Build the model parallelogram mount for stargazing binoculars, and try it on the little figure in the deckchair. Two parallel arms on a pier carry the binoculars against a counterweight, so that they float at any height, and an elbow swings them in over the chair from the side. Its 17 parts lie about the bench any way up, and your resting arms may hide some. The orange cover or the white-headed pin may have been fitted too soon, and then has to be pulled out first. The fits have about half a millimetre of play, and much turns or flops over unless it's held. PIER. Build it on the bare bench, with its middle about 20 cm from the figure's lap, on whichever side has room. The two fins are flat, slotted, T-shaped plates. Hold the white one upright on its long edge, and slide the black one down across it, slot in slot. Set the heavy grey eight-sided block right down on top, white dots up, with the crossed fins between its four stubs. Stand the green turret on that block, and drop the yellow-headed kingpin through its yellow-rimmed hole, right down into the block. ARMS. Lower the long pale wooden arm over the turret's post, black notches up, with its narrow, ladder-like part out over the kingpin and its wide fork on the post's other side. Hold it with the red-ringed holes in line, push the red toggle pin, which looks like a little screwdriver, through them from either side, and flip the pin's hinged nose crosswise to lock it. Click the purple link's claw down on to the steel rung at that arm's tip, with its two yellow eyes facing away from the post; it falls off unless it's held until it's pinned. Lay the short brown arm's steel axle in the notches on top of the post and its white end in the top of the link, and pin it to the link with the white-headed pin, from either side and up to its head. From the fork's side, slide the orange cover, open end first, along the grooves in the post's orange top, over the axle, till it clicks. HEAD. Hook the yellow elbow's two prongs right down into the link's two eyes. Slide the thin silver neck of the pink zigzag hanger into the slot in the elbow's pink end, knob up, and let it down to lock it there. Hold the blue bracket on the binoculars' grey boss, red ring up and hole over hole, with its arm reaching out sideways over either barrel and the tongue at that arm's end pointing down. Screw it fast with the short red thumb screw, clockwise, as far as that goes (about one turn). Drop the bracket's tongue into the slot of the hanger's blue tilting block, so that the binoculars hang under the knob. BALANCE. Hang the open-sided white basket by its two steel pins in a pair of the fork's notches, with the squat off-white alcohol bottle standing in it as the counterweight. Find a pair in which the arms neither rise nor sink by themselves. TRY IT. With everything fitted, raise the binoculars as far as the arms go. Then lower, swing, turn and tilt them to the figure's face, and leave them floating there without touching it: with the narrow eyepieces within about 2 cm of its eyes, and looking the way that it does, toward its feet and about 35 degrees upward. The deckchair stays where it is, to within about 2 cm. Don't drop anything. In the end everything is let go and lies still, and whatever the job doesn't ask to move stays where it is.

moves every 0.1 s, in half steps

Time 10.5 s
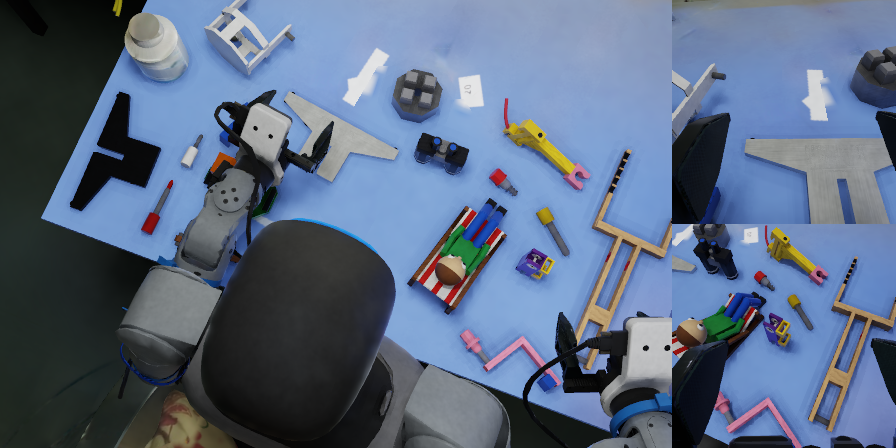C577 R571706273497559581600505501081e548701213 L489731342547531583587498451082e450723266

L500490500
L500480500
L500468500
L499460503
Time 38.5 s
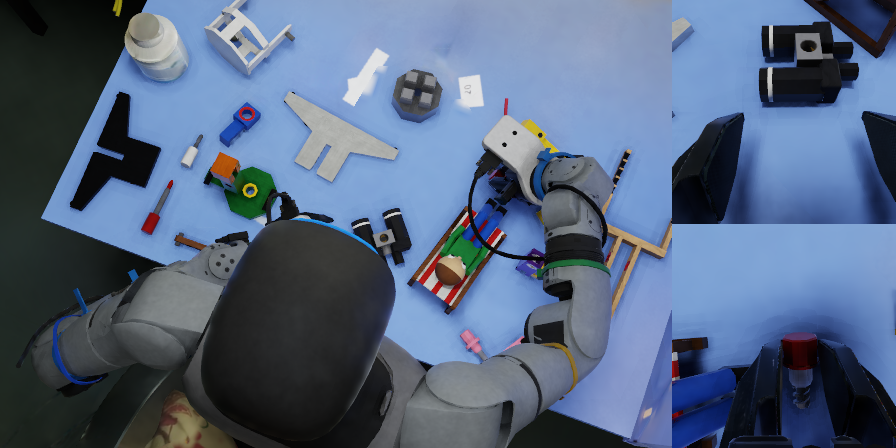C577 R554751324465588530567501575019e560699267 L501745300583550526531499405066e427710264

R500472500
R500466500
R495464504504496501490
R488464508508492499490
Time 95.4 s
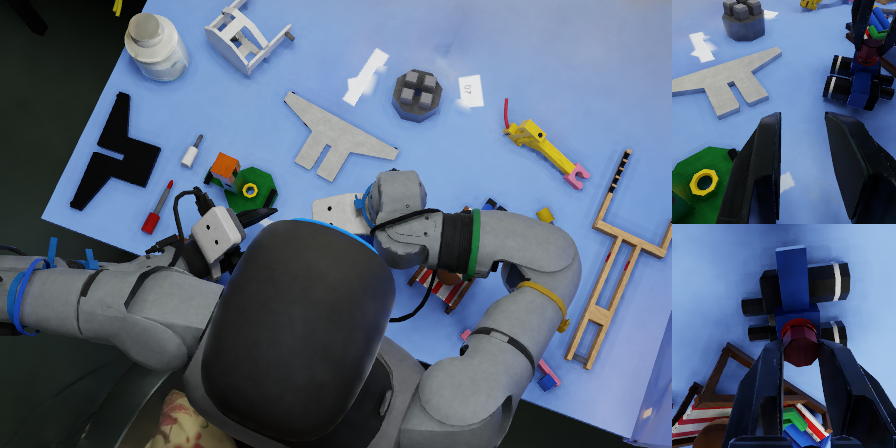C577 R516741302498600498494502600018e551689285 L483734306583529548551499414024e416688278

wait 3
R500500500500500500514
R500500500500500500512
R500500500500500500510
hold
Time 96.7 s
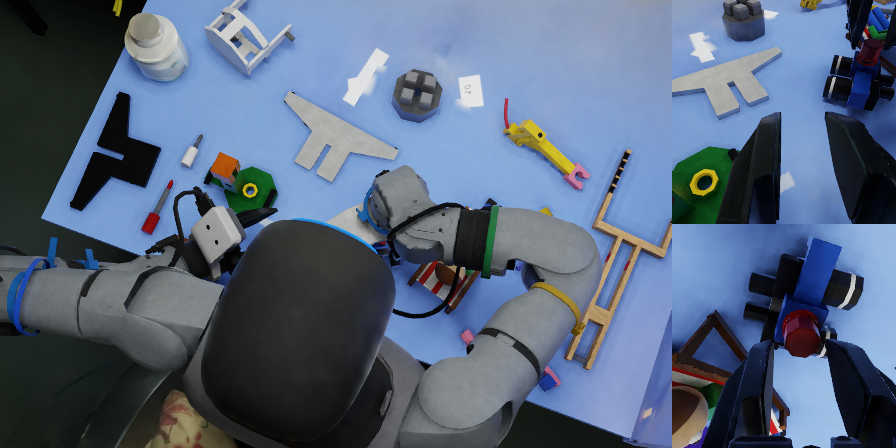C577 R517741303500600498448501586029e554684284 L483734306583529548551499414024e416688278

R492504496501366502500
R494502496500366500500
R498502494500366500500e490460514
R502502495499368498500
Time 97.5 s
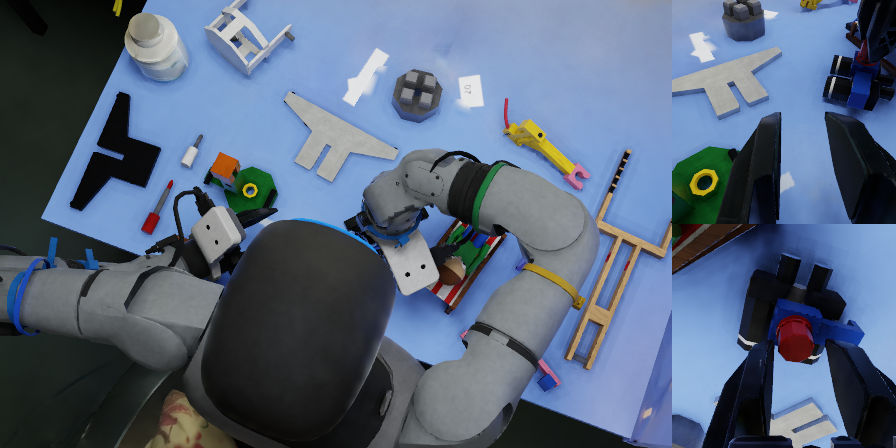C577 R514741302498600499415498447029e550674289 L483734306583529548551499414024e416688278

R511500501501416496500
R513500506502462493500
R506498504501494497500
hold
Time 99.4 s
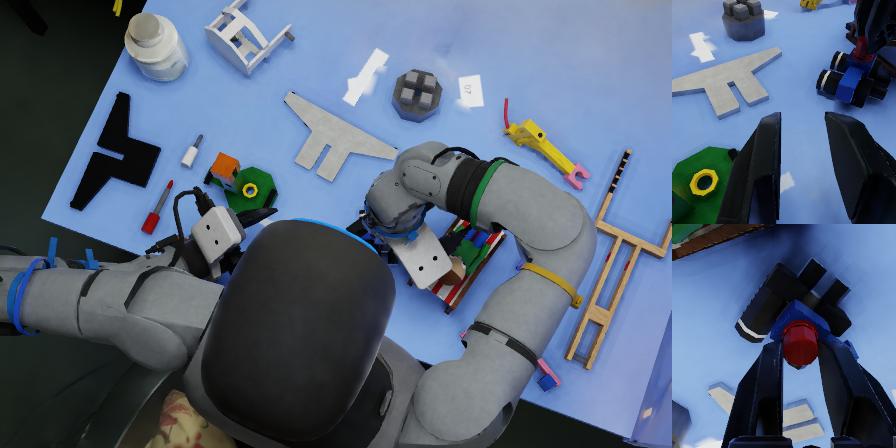C577 R516741303501600502414502450018e550674289 L483734306583529548551499414024e416688278

R497510491495632504490
R497512492494634502490
R497512492494634502490
R497510492496634501490
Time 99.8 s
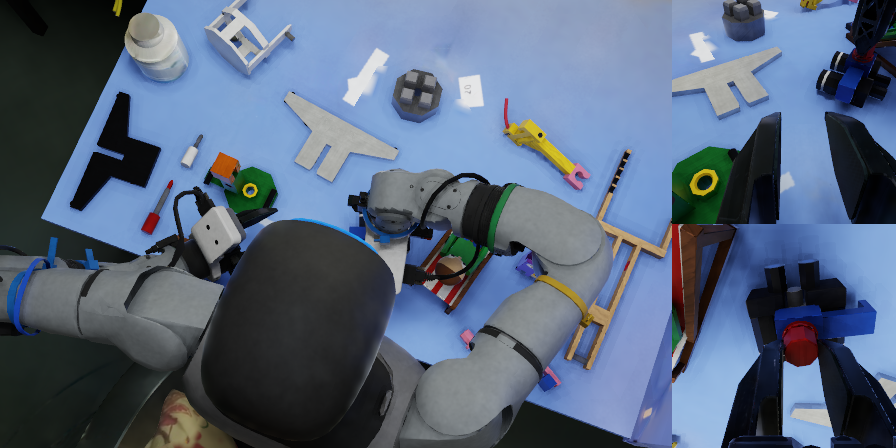C577 R516741303501600501403501524018e554679285 L483734306583529548551499414024e416688278

R497508492497634503490
R497508492497634503490
R497506492497634503490
R500506494499634503490
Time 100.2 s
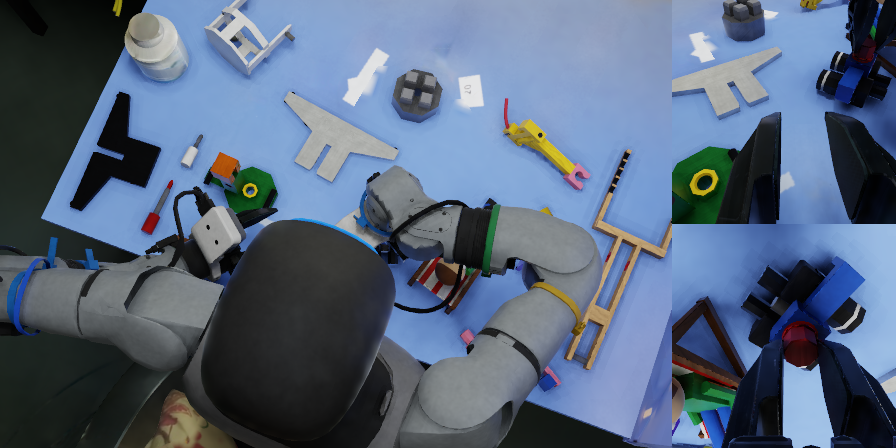C577 R516742303501600500450500586018e554685284 L483734306583529548551499414024e416688278

R500506494499634503490
R501504496498588501490e475522508
R500504494498542501490e487508505
R500506494498510501490
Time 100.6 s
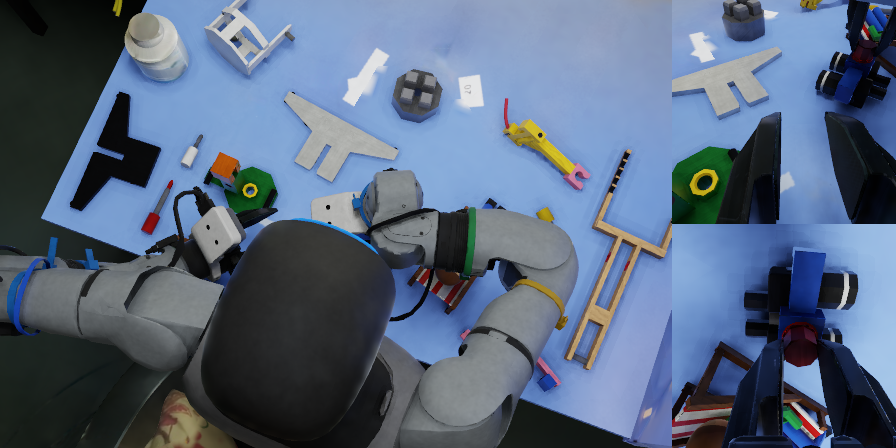C577 R516742303500600500494500600018e550689285 L483734306583529548551499414024e416688278

R497510492
R500500500
hold
hold
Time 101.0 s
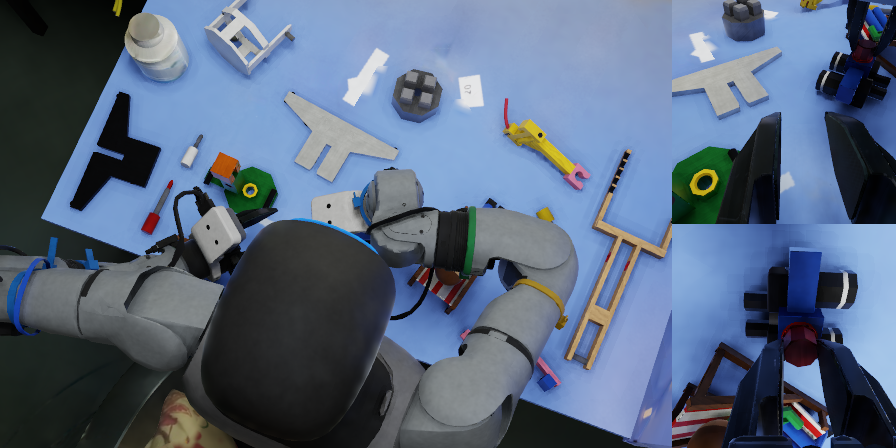C577 R516742303500600500495500600018e550689285 L483734306583529548551499414024e416688278

hold
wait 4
R499502498502500499514
R499502498502500499512
R499500498502500499510
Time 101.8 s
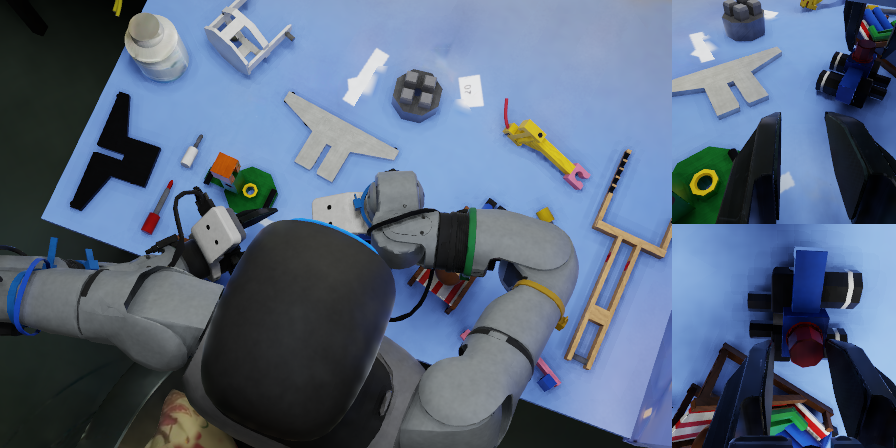C577 R516742303500600499496501600029e550689285 L483734306583529548551499414024e416688278

hold
hold
hold
R499500503500454500500
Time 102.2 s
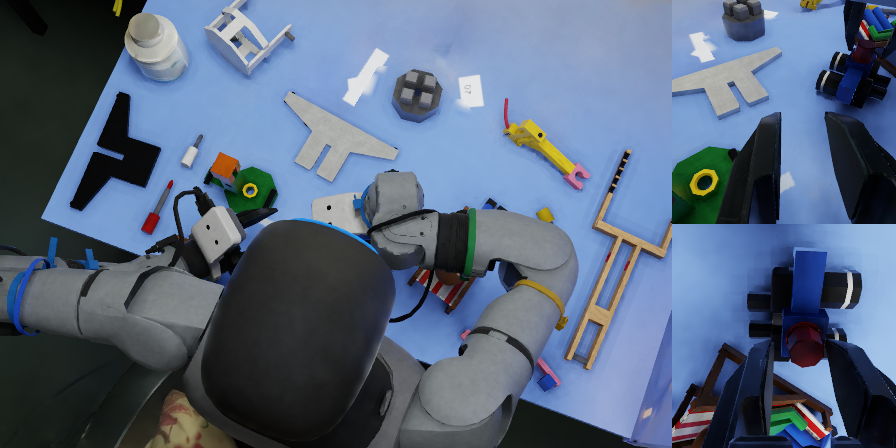C577 R516742303500600500494500600029e550689285 L483734306583529548551499414024e416688278

R499500503500410500500
R497500499499376498500
R494502494497368499500
R496504493498412501500
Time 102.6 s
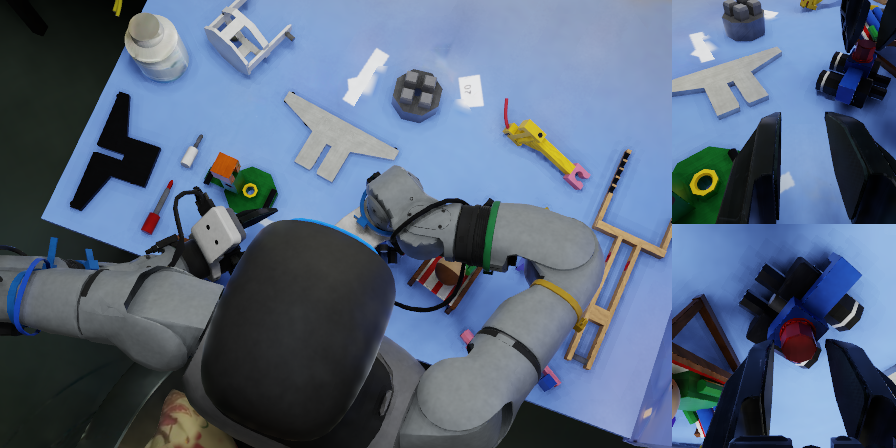C577 R516742304501600501435500576029e554683284 L483734306583529548551499414024e416688278

R499504492496458501500
R499502496498490501500
hold
hold
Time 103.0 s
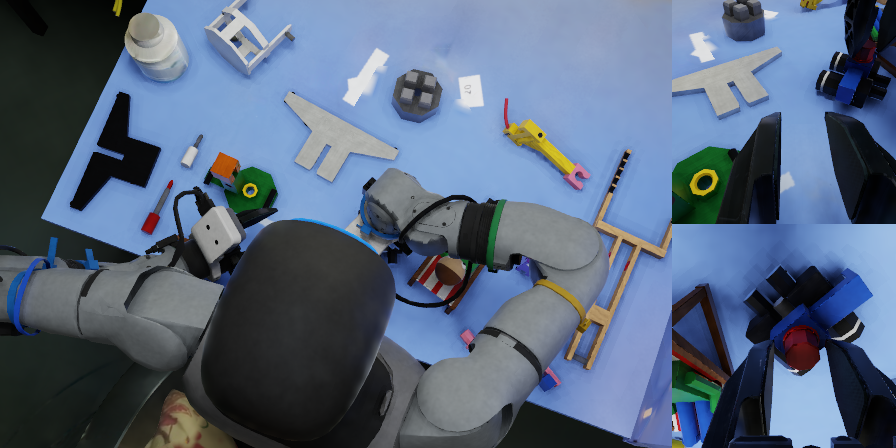C577 R516742303500600500426500568029e555682284 L483734306583529548551499414024e416688278

hold
hold
R502500499500500500470
R502500499500500500470
R500500500500500500482
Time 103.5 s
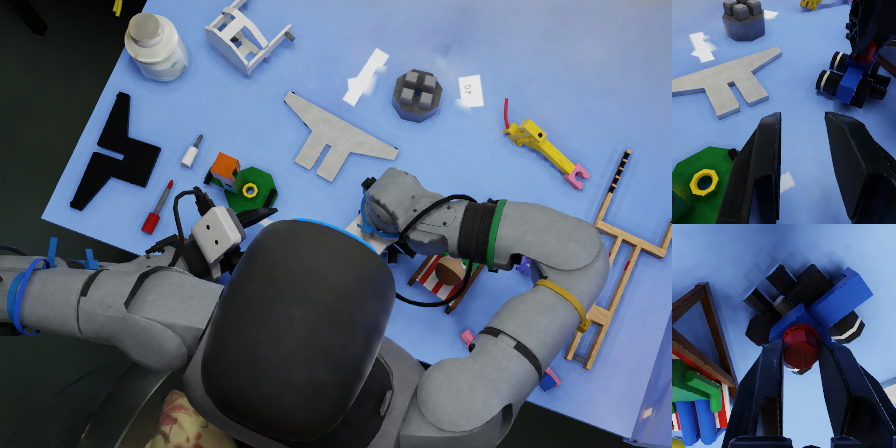C577 R516742303500600500426500568018e555682284 L483734306583529548551499414024e416688278

R500500500500500500482
R500500500500500500482
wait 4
R500500500498530501490
R500504500498560501490
R500506500501584502490
R500506500501588502490
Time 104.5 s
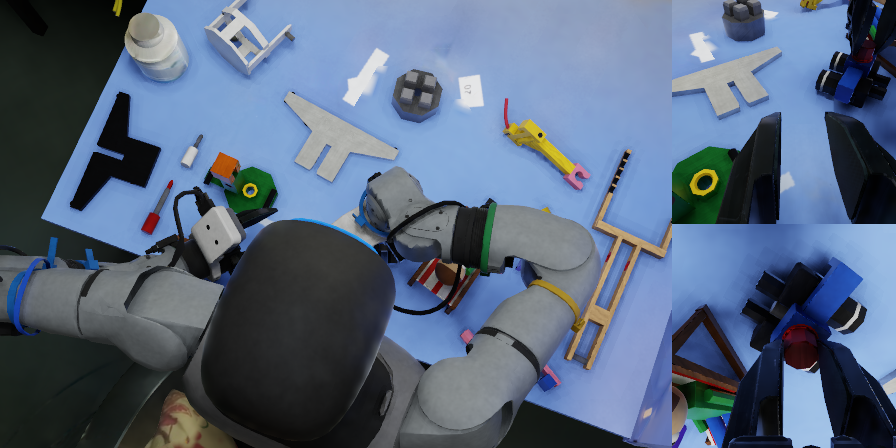C577 R516742303500600500452500587018e553685284 L483734306583529548551499414024e416688278

R502506499501560502490
R502506499500530500490
R501506497500508500490
R499508496
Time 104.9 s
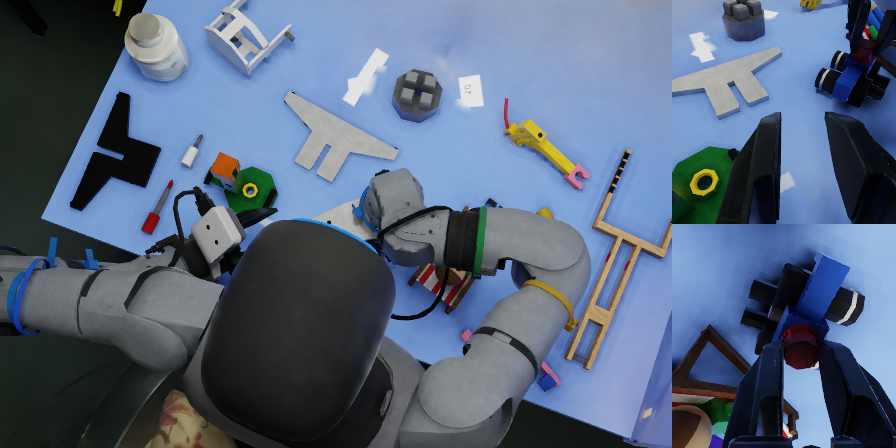C577 R516742303500600501469499595018e552687285 L483734306583529548551499414024e416688278

R500500500
hold
hold
hold
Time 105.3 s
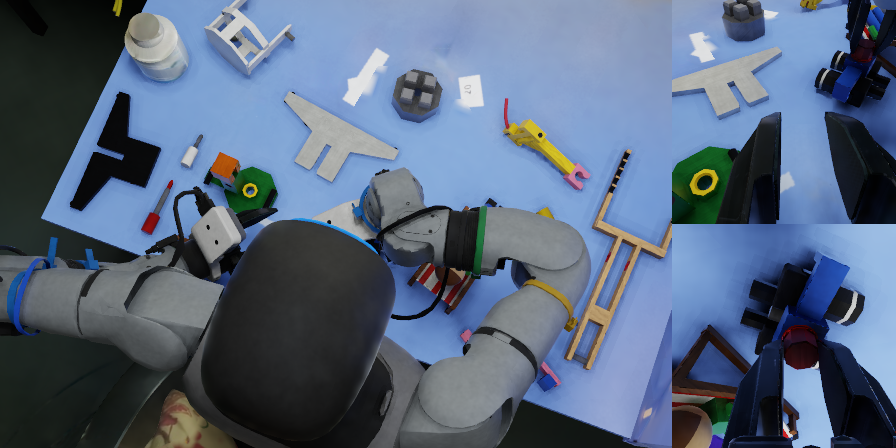C577 R516742304500600501469500595018e552687285 L483734306583529548551499414024e416688278

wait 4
R500500500500500500514
R500500500500498500512
R500500500500498500510
hold
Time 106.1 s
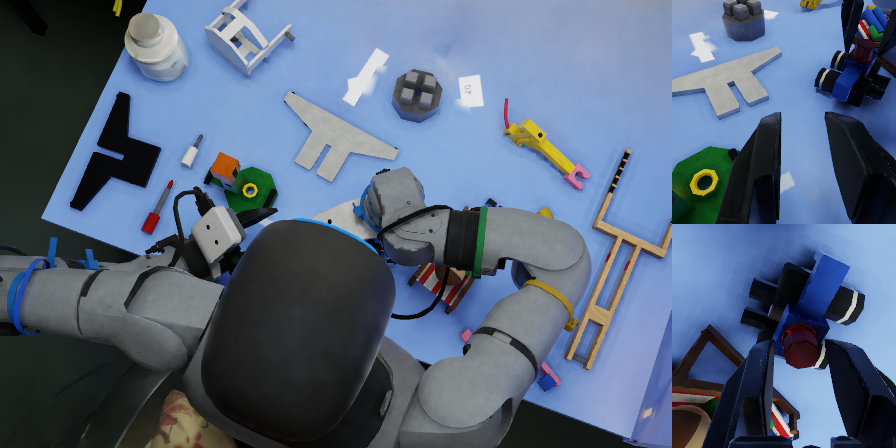C577 R516742304500600501470500595029e552687285 L483734306583529548551499414024e416688278

hold
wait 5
R500490500 L500500500500500500540
R500478500 L500500500500500500540
R499466498 L505504496495498504540
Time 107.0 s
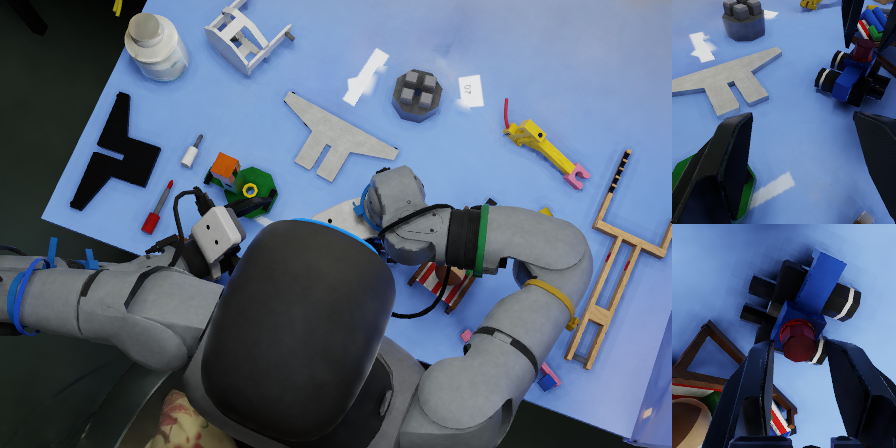C577 R516740304501600501469499595029e552685285 L483734306582530548551499414062e416688278

R497462499 L508506491492494509523
R501456497 L513512483482490517511
R506452498500500500500 L517518475476486523500
R529452492501496496500e521442493 L521522474471484527500
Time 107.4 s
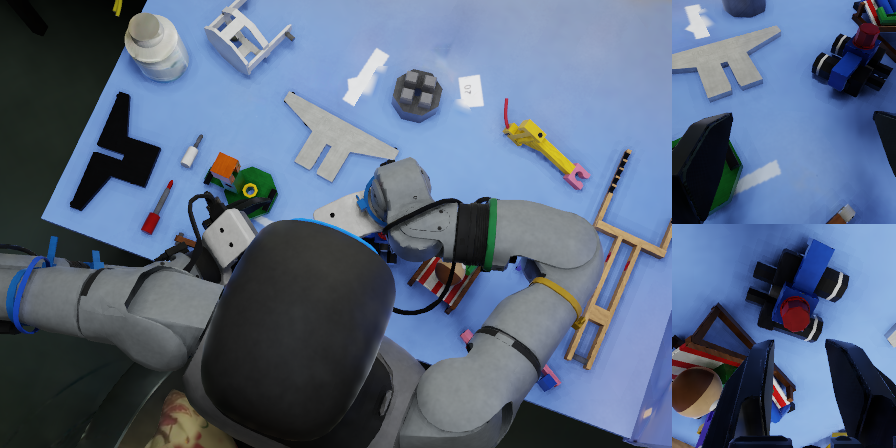C577 R518733304502600502469499595029e554680285 L484736304575542550557497418079e416689278

R546456486500494494500e533436480 L523524475469482526500
R551458476 L526524491466476518500
R540460467495498504500 L528526503464472512500
R523464473498500507500 L531526528463468504500
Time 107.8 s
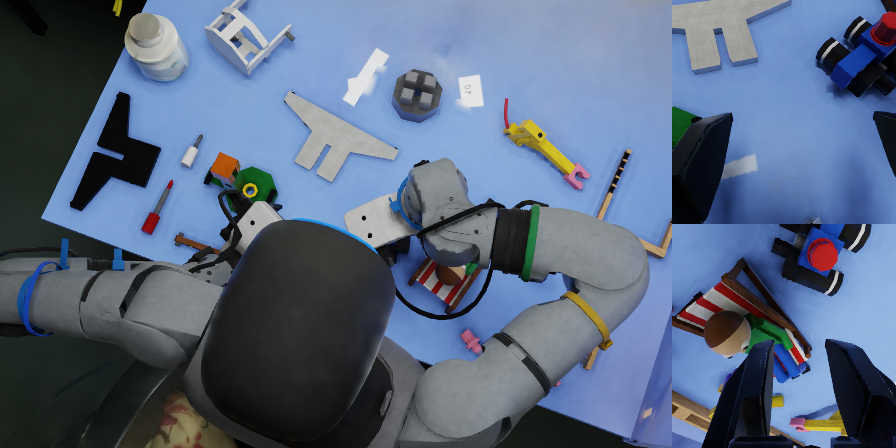C577 R527725301504600502469499595029e561671280 L490740304563558553570489429079e419696279

R510470480499502509500 L530526545463466498500
R500486487498500507500 L522520564467468503500
R500494494e502480495 L514516571472470512500
Re498478501 L504504573479480526500
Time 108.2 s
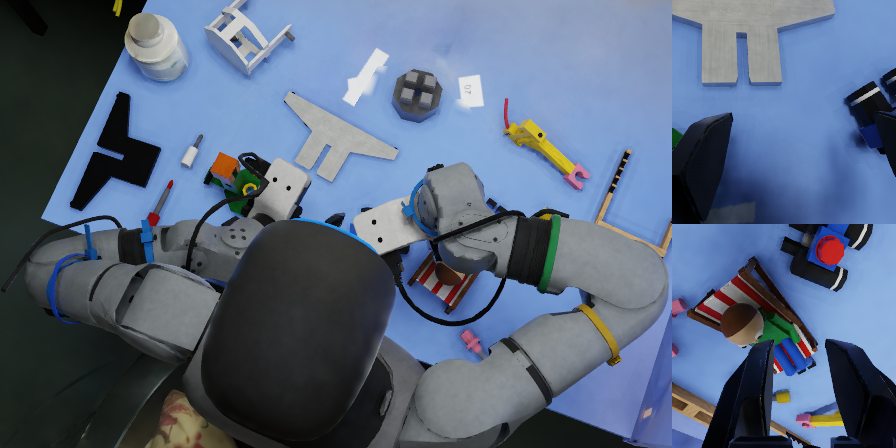C577 R528722299500600502470498595029e563669277 L494742316551568553582481446079e427705287

L498496568483488536500
R499504496 L491494560488494538500
L492494549489498536500
L493496536492498526500
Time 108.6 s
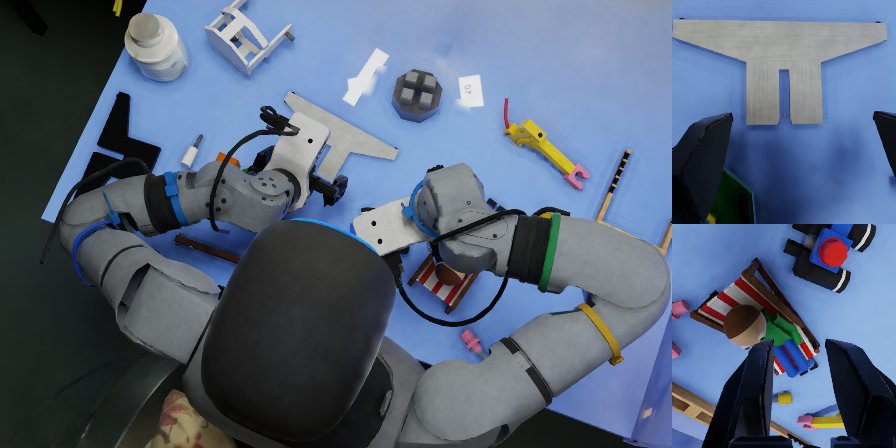C577 R528722299500600501470499595029e563667277 L493740327534579551587495450079e434705299

L496496525494500519500
L498498513497500510500
L501496510
L504494507
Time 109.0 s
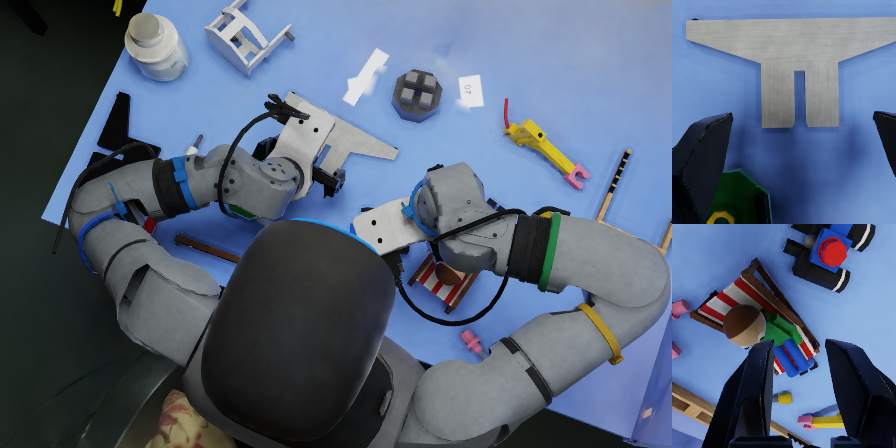C577 R528722299500600501470499595029e563667277 L492741329528583548587500451079e437704302

L506490506
L506490506
L507490508
L506492506
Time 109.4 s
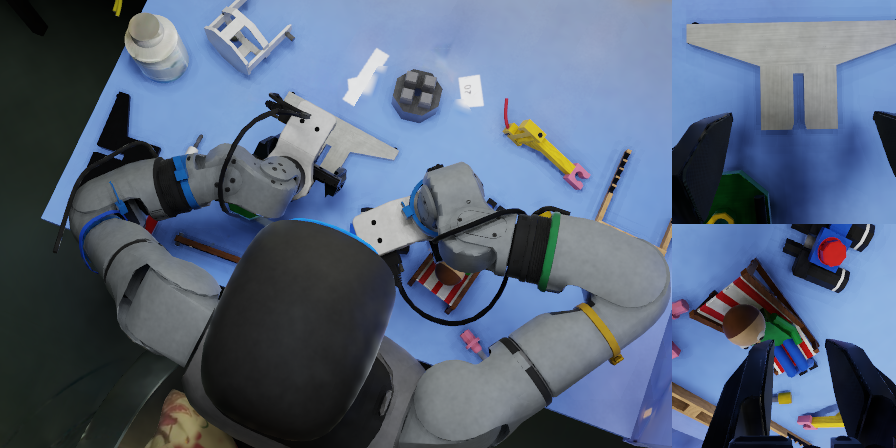C577 R528722299500600501470499595029e563667277 L493741329528583549587500450079e437704302

L504494505
L501496504
L501498502
hold
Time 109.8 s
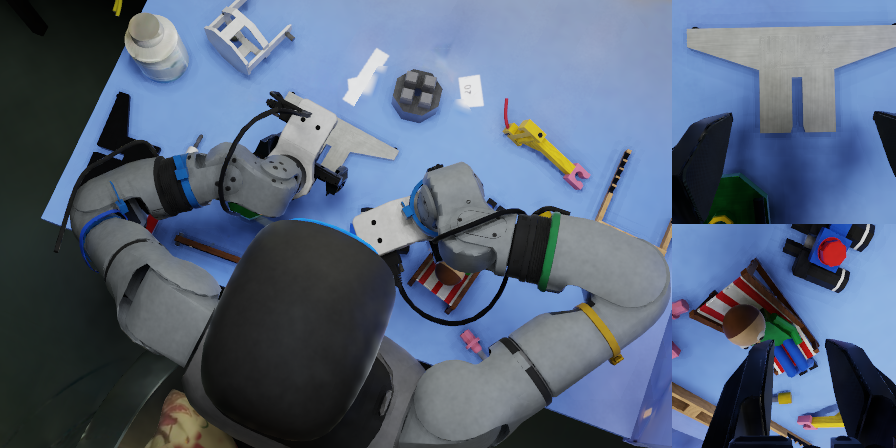C577 R528722299500600501470499595029e563667277 L493740329529582549587500450079e437704302

hold
L502508506
L505516509
L507530514
L508542516
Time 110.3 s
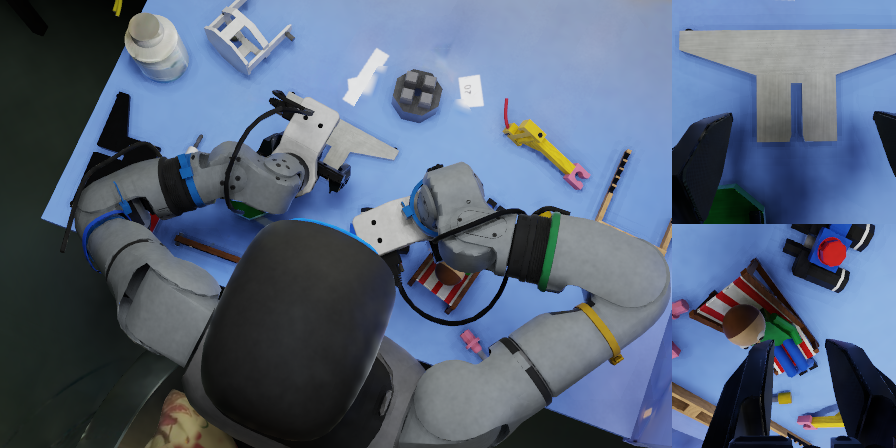C577 R528722299500600501470499595029e563667277 L494743331529582549587498451079e438705302

L508544518
L506542517
L505536513e516520490
L504530511e514520491
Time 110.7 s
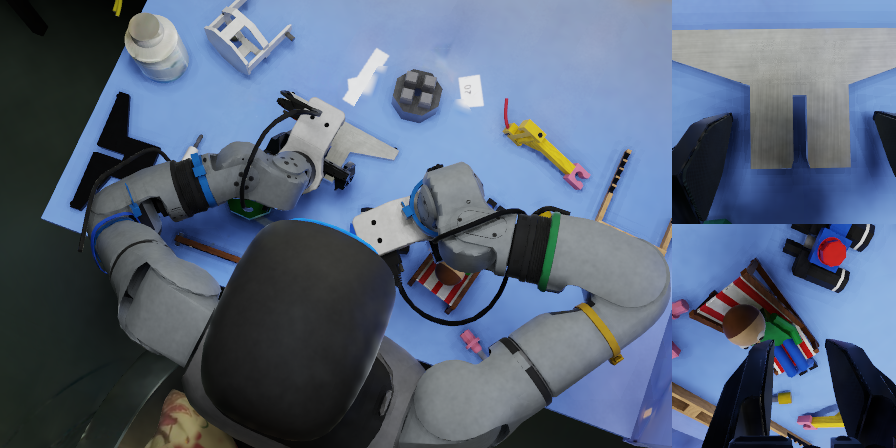C577 R528722299500600501470499595029e563667277 L496750333529582548587498450079e441708302

L503522508
L499514511
L499510504
L500506500
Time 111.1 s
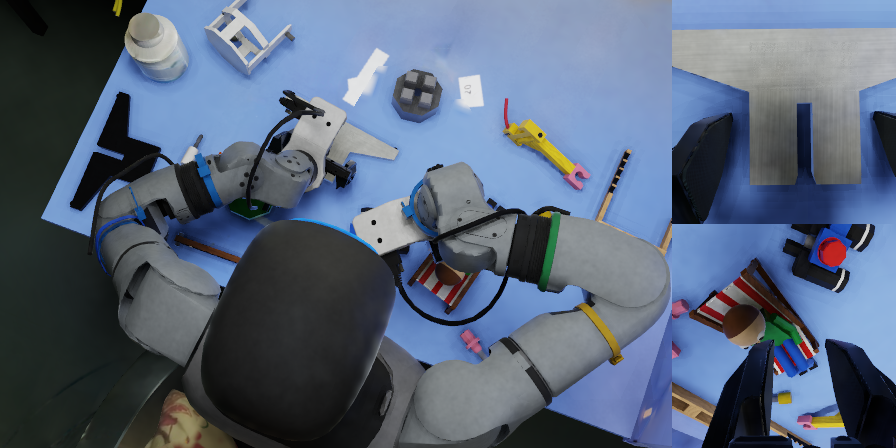C577 R528722299500600501470499595029e563667277 L496752335528582549587499451079e442709301

hold
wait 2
L501502497
L501502497
hold
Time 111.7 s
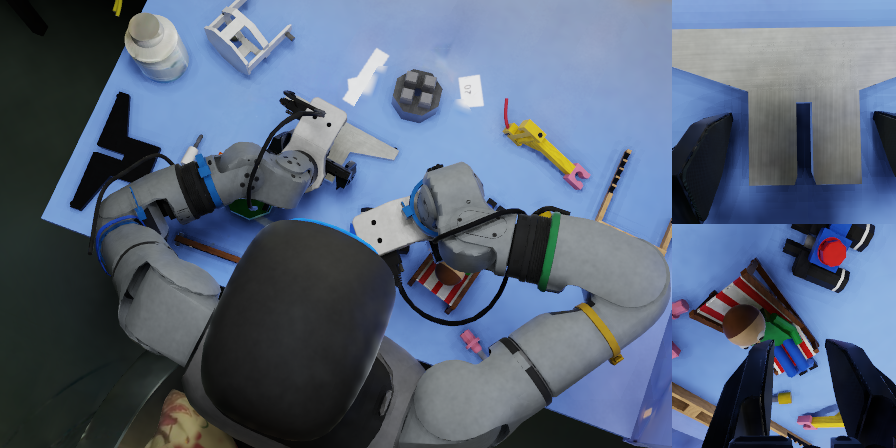C577 R528722299500600501470499595029e563667277 L496752334528582549587500451079e442709301

hold
hold
L499500498500498500460
L499500498500498500460
